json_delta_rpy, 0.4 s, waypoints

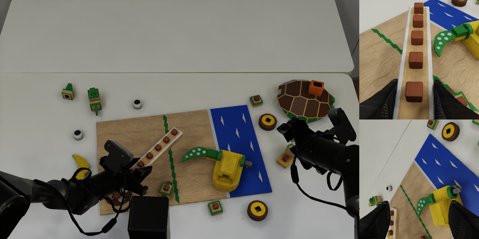R 311 -250 250, 68 36 -64, -39 -57 -73, 54. L 301 93 102, 66 -55 -52, -60 -80 7, 31. Camera -239 -34 1082, 58 3 -82, 6 -100 0

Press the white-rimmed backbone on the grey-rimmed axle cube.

{"right": {"position": {"x": 1.7, "y": -3.4, "z": -3.2}, "rotation": {"roll": -1.0, "pitch": -0.2, "yaw": -0.7}, "grip": 0.56}, "left": {"position": {"x": 0.9, "y": 35.8, "z": -9.5}, "rotation": {"roll": 2.3, "pitch": -3.0, "yaw": -7.5}, "grip": 0.00}}
